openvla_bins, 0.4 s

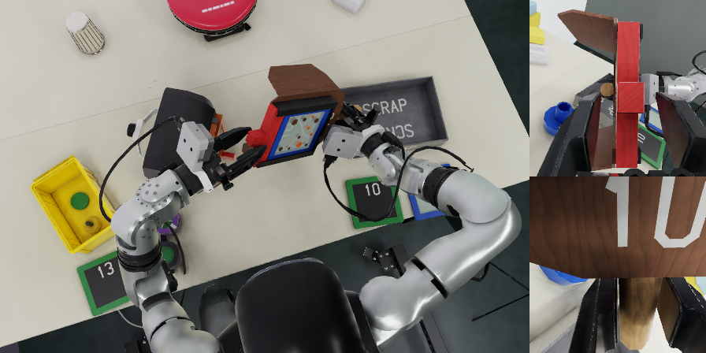R 131 -127 867, -55 -66 51, 30 -73 -62, 22. L -19 -56 719, 82 -52 22, 55 65 -52, 41. Camera 955, 0 -24 -97

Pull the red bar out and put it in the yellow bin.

128 128 128 128 129 129 0 128 128 128 130 128 129 0
